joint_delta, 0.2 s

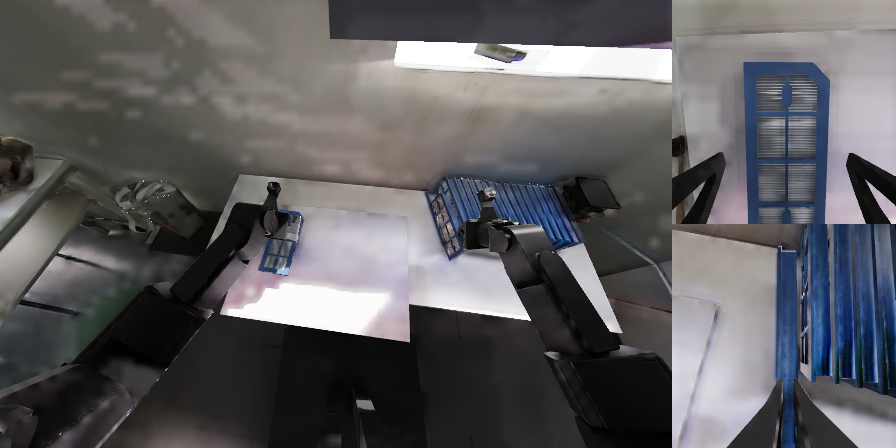R joints 4 28 8 -101 -27 -4 59, 493 -295 103, 54 8 -84, 13 -99 -1, 8. L joints 7 -27 -29 100 26 23 -74, 489 216 91, 33 -5 -94, -13 -99 1, 98. Torso joints 30. Base. Camera 218 26 634, 47 5 -88, 4 -100 -3

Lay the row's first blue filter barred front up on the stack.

R514502498483500495505519 L500500500500500500500501 B500500500
